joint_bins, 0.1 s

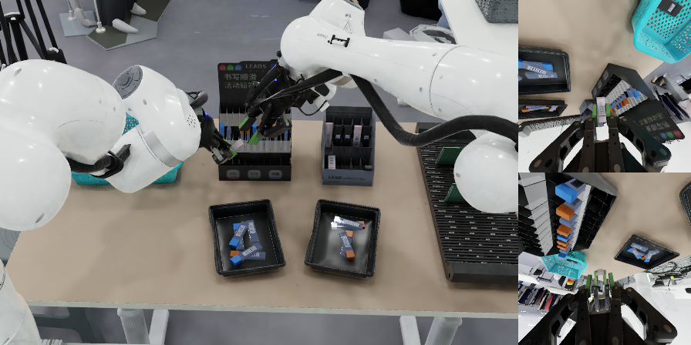R joints 27 32 8 -78 30 119 79, 585 99 175, -10 54 -84, -85 -49 -21, 33. L joints -60 0 33 -134 -50 165 -96, 566 148 141, 44 -43 -79, 85 48 21, 15. Camera -405 53 968, 74 2 -68, 3 -100 0

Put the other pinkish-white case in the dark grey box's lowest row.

129 130 128 128 128 130 128 102 128 128 128 128 128 128 128 0
